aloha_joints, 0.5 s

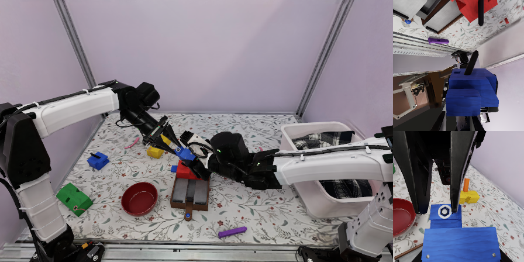R joints 67 96 61 11 18 -9, 239 36 203, 63 68 -38, 78 -56 28, 60. L joints -31 104 94 -68 56 -85, 237 85 237, -33 -77 -55, 78 -55 30, 28. Camera -172 9 649, 77 2 -64, 2 -100 -1
[-0.547, 1.807, 1.645, -1.182, 0.981, -1.491, 0.29, 1.162, 1.671, 1.062, 0.183, 0.308, -0.166, 0.63]

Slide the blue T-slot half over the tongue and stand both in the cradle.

[-0.362, 1.845, 1.783, -1.518, 0.886, -1.226, 0.91, 1.166, 1.674, 1.063, 0.146, 0.317, -0.165, 0.21]
